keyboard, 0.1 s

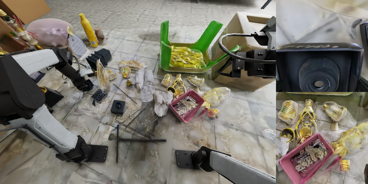R 331 236 211, 2 87 49, 100 1 -6, 98. L -359 486 336, 8 100 5, 66 -1 -75, 75. Camera 541, -2 87 50, 100 2 0

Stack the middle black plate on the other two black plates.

L> d1 f1 s1 x6
